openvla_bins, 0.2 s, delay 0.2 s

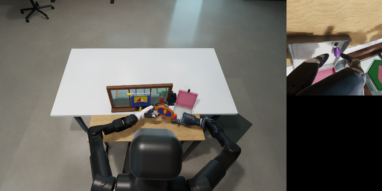R 276 183 1270, -32 2 95, -93 -17 -31, 25, tips 1 91 168, 1 137 181, -12 97 120, -32 101 120, -51 103 118. L 117 124 1148, 92 32 -22, 38 -72 58, 12, tips -13 114 154, -13 154 160, 5 116 106, 20 117 104, 41 119 104. Camera 1200, 1 -56 -83

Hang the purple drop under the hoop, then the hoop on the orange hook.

126 124 134 130 130 126 88 128 128 128 128 128 128 128 128 128 128 128 128 128 128 128 128 128 128 128 128 128 0 128 128 128 128 128 128 128 128 128 128 128 128 128 128 128
